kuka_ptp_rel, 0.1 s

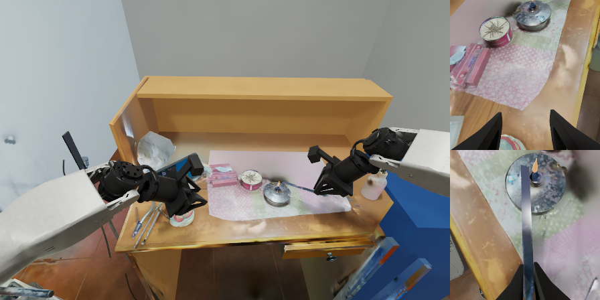R joints -83 -64 93 104 -52 -47 36, 590 -208 98, 19 42 -88, 91 -42 0, 9. L joints 44 64 -53 -118 48 39 24, 543 127 125, 39 -65 -65, -90 -41 -12, 44. Torso joints -438. Base. Camera 155 61 576, 79 0 -61, 0 -100 0

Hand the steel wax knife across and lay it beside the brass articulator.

R: PTP_REL {A1 -0.20, A2 0.81, A3 0.65, A4 0.71, A5 0.95, A6 0.79, A7 0.96}
R: GRIP(4.6)
L: PTP_REL {A1 1.45, A2 -1.47, A3 -1.16, A4 0.83, A5 -2.00, A6 -0.62, A7 2.19}
L: GRIP(44.3)
